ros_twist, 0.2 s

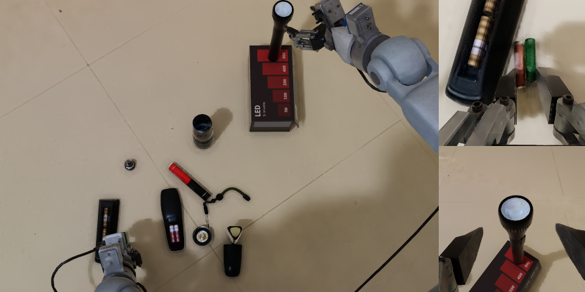R 667 -262 360, 68 40 -61, 50 -87 0, 74. L 277 195 15, 46 6 -88, 13 -99 0, 20. Camera 97 -21 1460, 27 -3 -96, -12 -99 0

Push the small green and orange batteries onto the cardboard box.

right_twist: {linear: {x: 0.000, y: 0.000, z: 0.000}, angular: {x: 0.00, y: 0.00, z: 0.00}}
right_gripper: {position: 0.072}
left_twist: {linear: {x: 0.004, y: -0.002, z: 0.012}, angular: {x: -0.01, y: -0.01, z: 0.00}}
left_gripper: {position: 0.000}
